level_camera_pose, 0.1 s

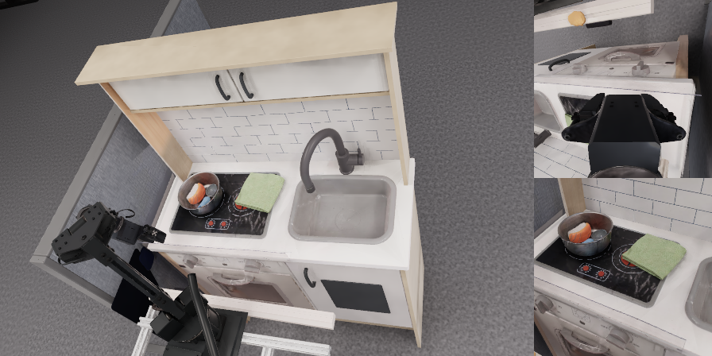R -561 813 526, 43 90 2, -85 40 35, 46. Camera 896, -26 76 60, 95 32 0
R360703381543590502415540535046

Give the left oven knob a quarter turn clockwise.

R356708375553585505418549528051
